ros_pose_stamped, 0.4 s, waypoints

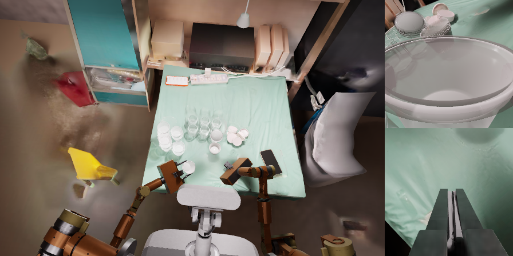R 430 -126 106, 26 35 -90, 76 -64 -3, 0. L 427 82 92, 59 -76 -27, -78 -46 -42, 63. Camera 26 39 1441, 43 3 -90, 10 -100 2
right_pose: {position: {x: 0.4302, y: -0.1257, z: 0.1057}, orientation: {x: -0.885, y: -0.408, z: -0.197, w: 0.108}}
right_gripper: {position: 0.0000}
left_pose: {position: {x: 0.4268, y: 0.0824, z: 0.0922}, orientation: {x: 0.621, y: -0.500, z: 0.589, w: 0.136}}
left_gripper: {position: 0.0634}

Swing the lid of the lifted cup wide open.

right_pose: {position: {x: 0.3960, y: 0.0123, z: 0.1074}, orientation: {x: -0.801, y: -0.527, z: -0.249, w: 0.137}}
left_pose: {position: {x: 0.4267, y: 0.0823, z: 0.0922}, orientation: {x: 0.620, y: -0.500, z: 0.589, w: 0.136}}
left_gripper: {position: 0.0565}
